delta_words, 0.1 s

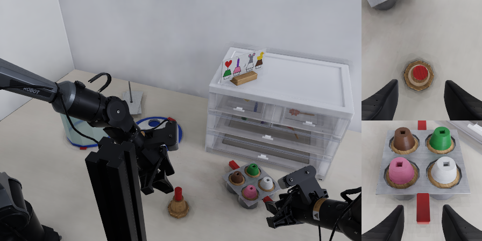R 230 607 447, -38 65 66, 87 2 49, 37. L -29 540 462, 50 87 -1, -2 0 -100, 44. Camera 657, 0 62 78, 100 0 0

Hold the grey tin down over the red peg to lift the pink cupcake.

R left 3 down 10 away 6 tipaway 1 ccw 1 tipright 1 close 3 L right 0 open 1
